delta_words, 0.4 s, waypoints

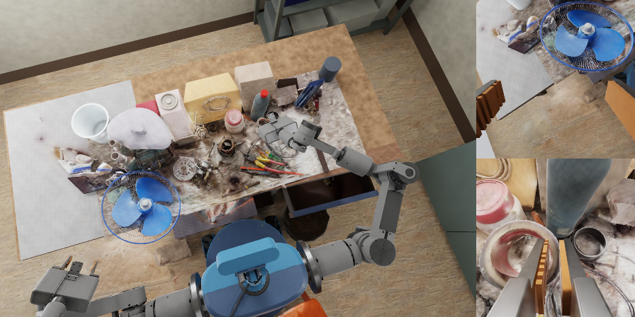R 125 1162 452, -28 74 61, 91 0 41, 7. L -480 929 -102, -13 83 54, 92 30 -25, 68. Camera 1348, 0 97 24, 100 0 0

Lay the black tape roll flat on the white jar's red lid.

R left 84 down 16 away 53 tipnear 1 close 7 L right 0
